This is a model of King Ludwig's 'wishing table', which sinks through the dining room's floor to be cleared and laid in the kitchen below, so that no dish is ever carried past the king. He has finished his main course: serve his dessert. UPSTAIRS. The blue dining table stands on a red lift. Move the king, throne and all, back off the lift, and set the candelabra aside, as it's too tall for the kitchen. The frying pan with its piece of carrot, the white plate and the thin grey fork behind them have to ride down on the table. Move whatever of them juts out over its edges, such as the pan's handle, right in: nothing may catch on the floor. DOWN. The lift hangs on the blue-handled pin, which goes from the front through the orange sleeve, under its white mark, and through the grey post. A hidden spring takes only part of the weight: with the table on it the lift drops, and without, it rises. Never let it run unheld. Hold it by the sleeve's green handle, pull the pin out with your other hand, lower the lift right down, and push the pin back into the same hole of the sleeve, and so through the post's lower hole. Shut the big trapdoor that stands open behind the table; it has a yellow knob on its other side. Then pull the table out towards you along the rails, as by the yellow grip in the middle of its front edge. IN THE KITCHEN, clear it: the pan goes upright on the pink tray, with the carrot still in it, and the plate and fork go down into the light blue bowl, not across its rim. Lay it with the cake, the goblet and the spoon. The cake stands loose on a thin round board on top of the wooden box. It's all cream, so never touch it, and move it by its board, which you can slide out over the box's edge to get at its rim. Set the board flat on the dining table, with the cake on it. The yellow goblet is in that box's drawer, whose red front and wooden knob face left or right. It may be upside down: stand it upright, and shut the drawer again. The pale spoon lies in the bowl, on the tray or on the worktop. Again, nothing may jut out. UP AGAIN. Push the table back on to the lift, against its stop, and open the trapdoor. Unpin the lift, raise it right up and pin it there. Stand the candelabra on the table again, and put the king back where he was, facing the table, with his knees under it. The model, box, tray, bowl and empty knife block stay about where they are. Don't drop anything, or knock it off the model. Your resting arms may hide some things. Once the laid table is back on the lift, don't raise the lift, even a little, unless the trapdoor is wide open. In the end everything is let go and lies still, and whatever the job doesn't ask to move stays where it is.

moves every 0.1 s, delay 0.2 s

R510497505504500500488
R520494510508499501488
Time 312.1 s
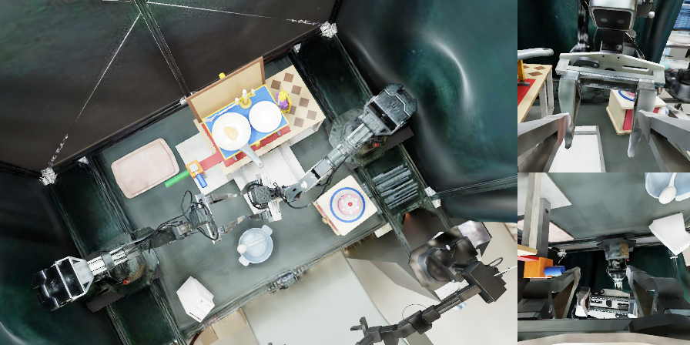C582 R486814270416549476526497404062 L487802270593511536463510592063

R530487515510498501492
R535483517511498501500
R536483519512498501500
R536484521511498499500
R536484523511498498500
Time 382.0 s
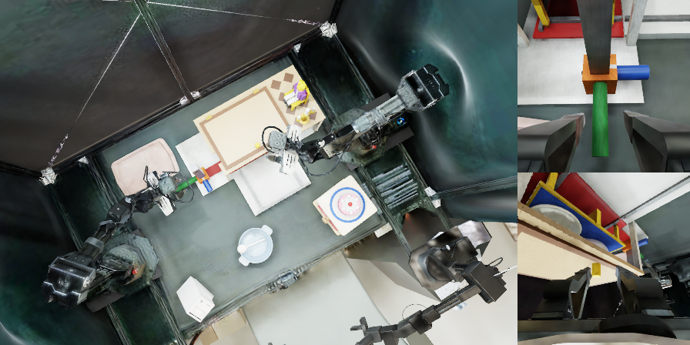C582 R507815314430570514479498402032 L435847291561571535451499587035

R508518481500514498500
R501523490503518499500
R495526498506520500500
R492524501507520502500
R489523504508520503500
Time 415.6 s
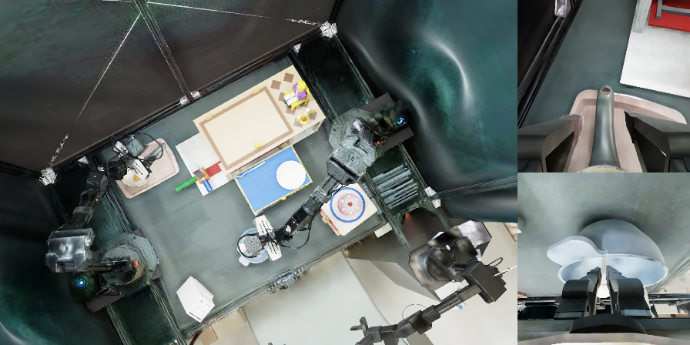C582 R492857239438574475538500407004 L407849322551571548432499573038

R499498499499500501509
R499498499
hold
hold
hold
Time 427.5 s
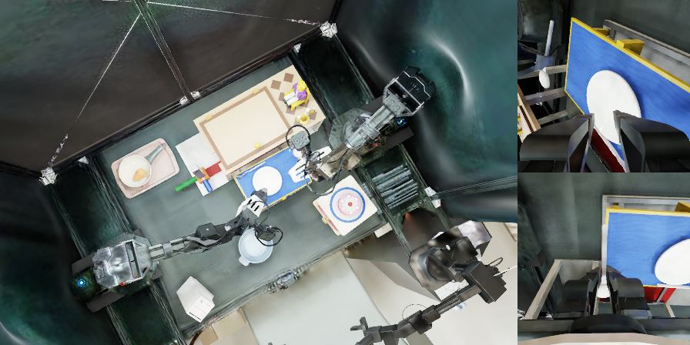C582 R537834309484594530414502448005 L505831283551565556544424548016

R485501497498504502500 L484511499499499503500
R489502497498502502500 L490510500
R491504496 L493510501
R491504497 L494509502
R493502497 L494509502
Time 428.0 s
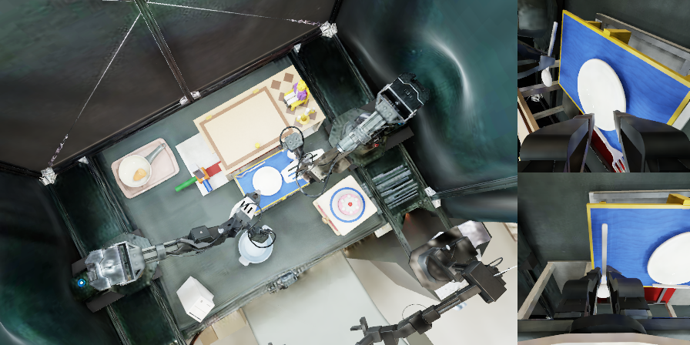C582 R532837308485594530412501452005 L500832282551565556544424548016

R496503498 L495509502
R497504498 L496507502
R498505499 L497506502
R499506500 L499505501
R500504500 L499505500
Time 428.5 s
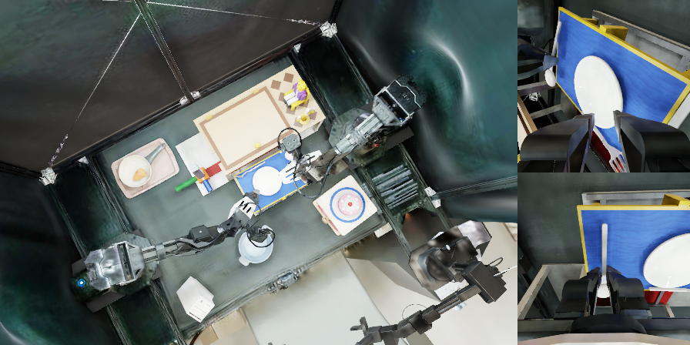C582 R531839307484594529412500453005 L499833283550566556545425549016

L499504500
L499504499
L500502499
hold
hold
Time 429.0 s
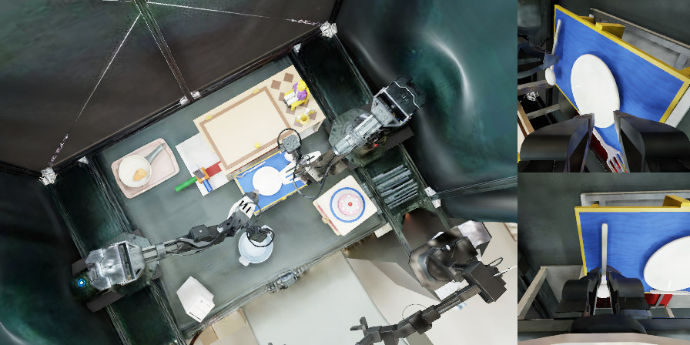C582 R530841307484594529412500453005 L498834283549567556545426549016

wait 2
R499499501500500500514 L501503500
R499499501500500500512 L501506500
R499499500500500500507 L501507499
L500507500
L500507500
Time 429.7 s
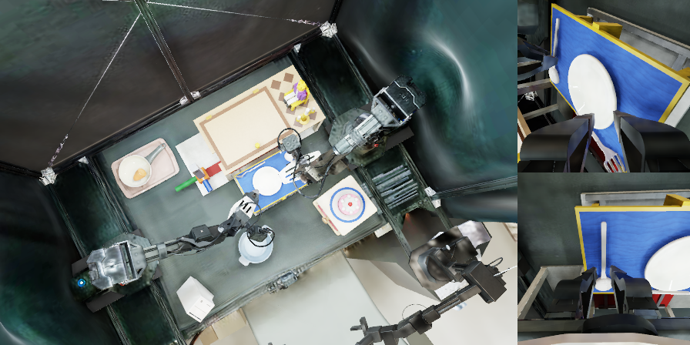C582 R531841307484594529412500453016 L498836283549567556545426549016

L501506499
L500507499
L500507500
L500507499
L500507500
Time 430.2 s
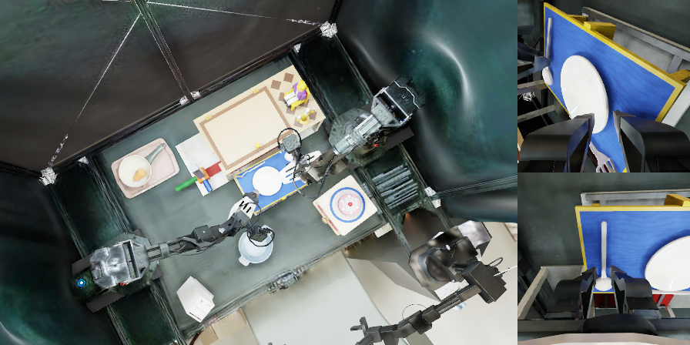C582 R531841308484594529412500453016 L498839283549567556545426549016

L500508501
L500507500
R500500500 L500500500
L500500500
L500499500
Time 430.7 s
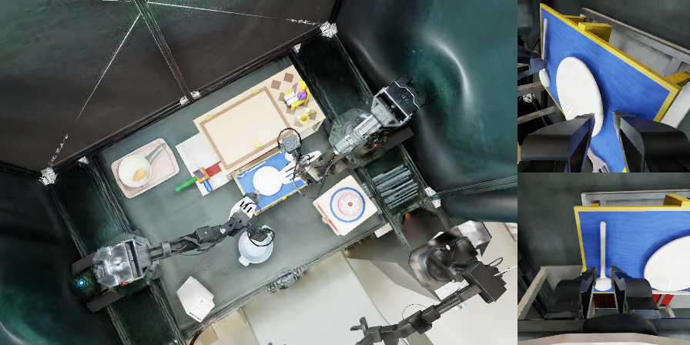C582 R531841308484594529412500453016 L499840283549566556545425548016

L501498501
L501498501
L501497501
L502496501
L502495502
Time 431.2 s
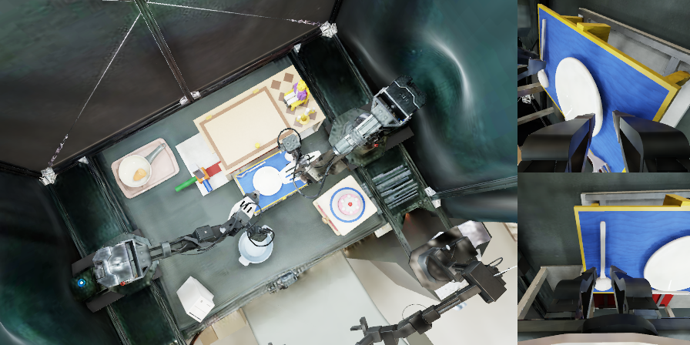C582 R531841307484594529412500453016 L499840283549567556546426548015

L502495502
L502495502
L504494505
L507494509
L509494511
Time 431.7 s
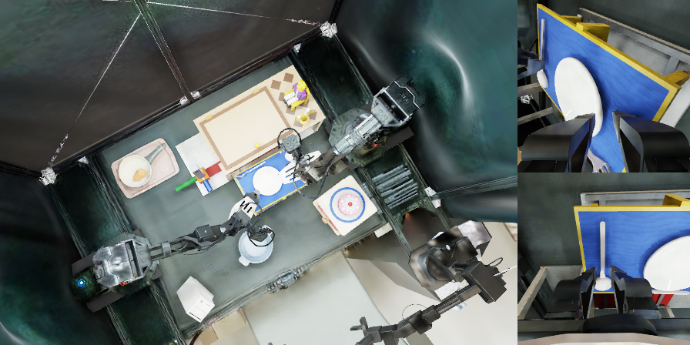C582 R530841307484594529412500453016 L499840283549567556547426549015

L510495513501499498500
L508495510
L507494506
L505495504
L503496503
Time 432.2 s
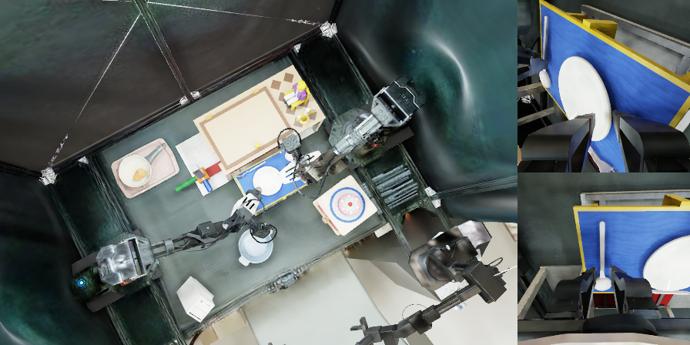C582 R530841307484594529412500453016 L501840286548567556547426549015

L503496502500500498495
L502497500500500498495
L502497501500499498486
L501497501500500499489
L501498501
